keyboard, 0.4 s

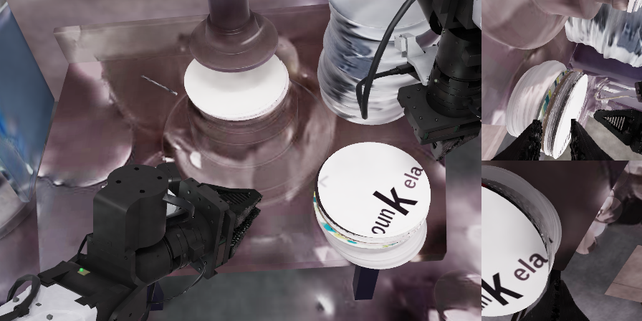R 193 577 433, 0 100 -1, 97 1 23, 0. L -36 597 379, 67 41 62, 22 -91 36, 22. Camera 705, -6 80 60, 100 8 0

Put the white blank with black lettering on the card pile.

L> d9 s19 i7 e9 l5 z6
